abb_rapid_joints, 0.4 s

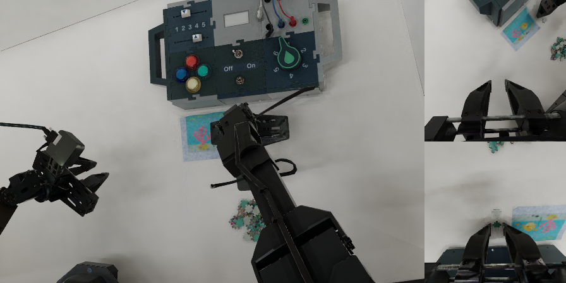R joints 34 38 7 -1 44 -149, 370 -41 12, 1 3 -100, -8 100 3, 24. L joints 4 -11 51 -23 37 57, 282 266 137, 24 -22 -94, -61 -79 3, 30. Camera 292 -200 859, 7 29 -95, 2 -96 -29
T_ROB_R: MoveAbsJ [33.7,38.1,6.7,-0.9,44.4,-149.3], vmax, fine, tool0;
T_ROB_R: g_MoveTo 23.6;
T_ROB_L: MoveAbsJ [3.8,-10.9,51.3,-23.2,37.5,57.4], vmax, fine, tool0;
T_ROB_L: g_MoveTo 29.8;

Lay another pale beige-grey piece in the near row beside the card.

T_ROB_R: MoveAbsJ [33.8,37.8,6.7,-1.0,44.7,-149.2], vmax, fine, tool0;
T_ROB_R: g_MoveTo 35.0;
